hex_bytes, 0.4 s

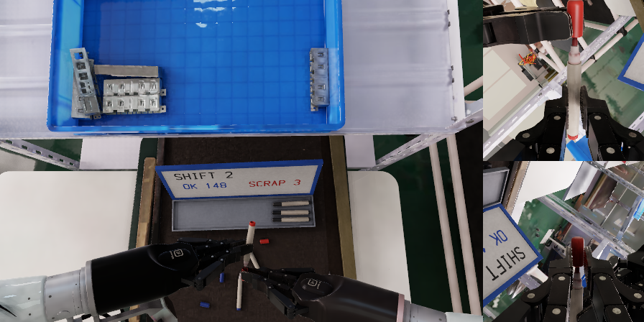R -12 569 -78, -89 41 21, -46 -79 -41, 10. L -19 540 -28, 89 40 19, -44 73 52, 9. Camera 871, -4 97 22, 100 5 0

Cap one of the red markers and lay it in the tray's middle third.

75E8027E2800800800FFF8098037FA800800800FFF
